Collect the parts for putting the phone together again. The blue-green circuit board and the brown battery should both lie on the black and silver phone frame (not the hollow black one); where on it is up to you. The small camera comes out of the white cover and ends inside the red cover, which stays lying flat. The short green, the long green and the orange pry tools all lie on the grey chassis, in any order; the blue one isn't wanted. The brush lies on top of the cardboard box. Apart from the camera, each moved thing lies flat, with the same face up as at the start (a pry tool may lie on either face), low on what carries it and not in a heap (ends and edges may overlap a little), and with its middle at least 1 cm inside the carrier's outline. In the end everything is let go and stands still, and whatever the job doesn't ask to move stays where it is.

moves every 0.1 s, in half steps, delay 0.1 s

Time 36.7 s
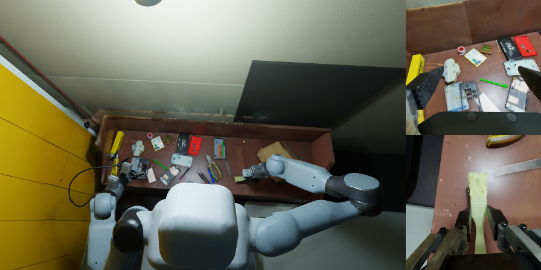C569 R566825307465594497489499599024e639689267 L424783323524558578595502469102e419736176

R514480509
R533472523500504500490
R549468534500508500490
R544478532503510500490
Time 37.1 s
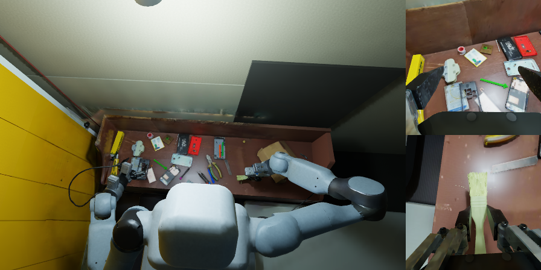C569 R571820310465594496491500600024e641688262 L424783323524558578595502469102e419736176

R546488534503514500490e509508466
R556494535500516500490
R561496544500518500490
R563498543500518500490
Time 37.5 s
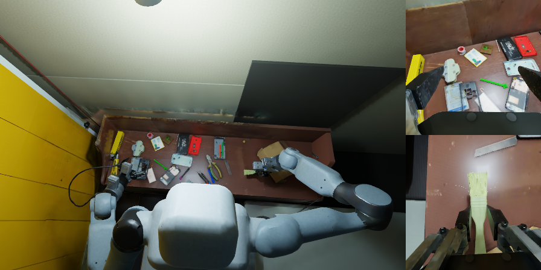C569 R580818315464593500500500600024e642688257 L424783323524558578595502469102e419736176

R564498544501520499490
R565500543501520499490
R565500543500520500490e503514489
R567500544500520500490e502514490
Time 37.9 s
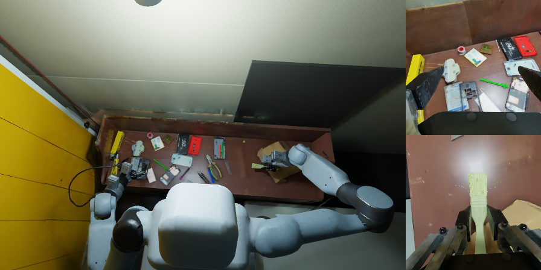C569 R592818324465593505513500599024e643689255 L424783323524558578595502469102e419736176

R564500541501522499490
R565502540500520497490
R565504540499520499490
R557504537500516500490
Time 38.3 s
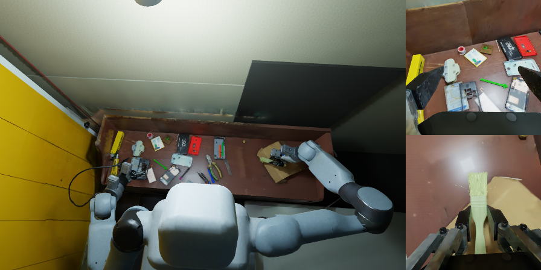C569 R606818333466594510529500596024e643691256 L424783323524558578595502469102e419736176

R546512528501512499490
R540522522500510500490
R524524513
R517522506
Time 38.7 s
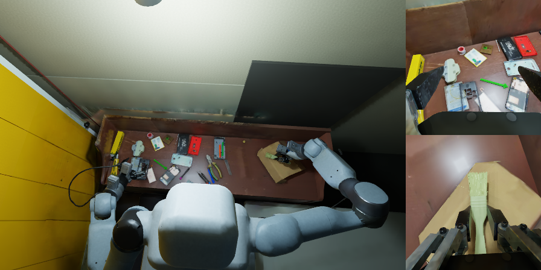C569 R613821337467593512535500594024e642691259 L424783323524558578595502469102e419736176

R504514502e500512503
R504508502e501510499
R501504501500500500515
R503502500499500499515
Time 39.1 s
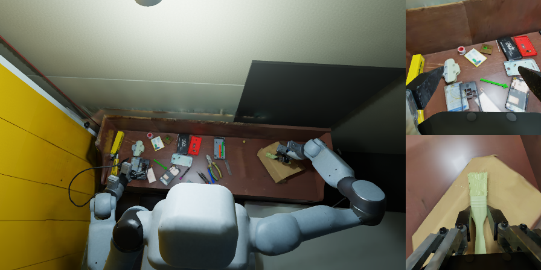C569 R614823338467593513536500593025e642693260 L424783323524558578595502469102e419736176

R501500499500500500512
hold
hold
hold
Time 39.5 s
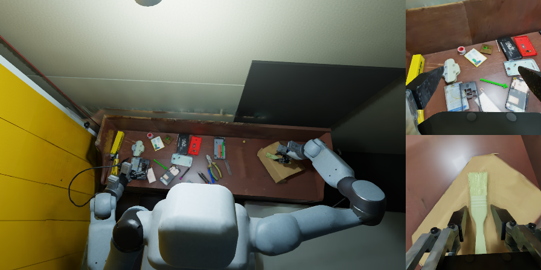C569 R614824338467593512536500593037e642693260 L424783323524558578595502469102e419736176

hold
R500490500
R500478500
R500454503
R498436504
R496430507
